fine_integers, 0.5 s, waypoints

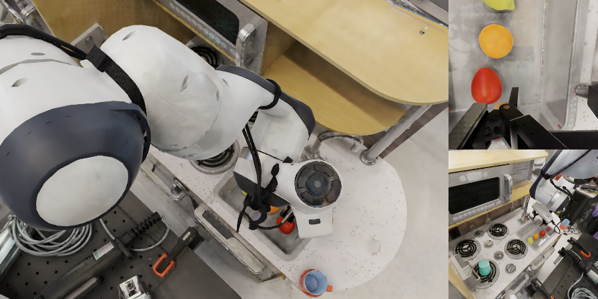R 619 -215 97, 24 6 -97, 97 9 25, 70. Camera 332 -240 960, 26 26 -93, 70 -71 0
61943,-21537,9712,20081,22069,3086,7027

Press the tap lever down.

62054,-21985,8512,20000,21787,2871,6960
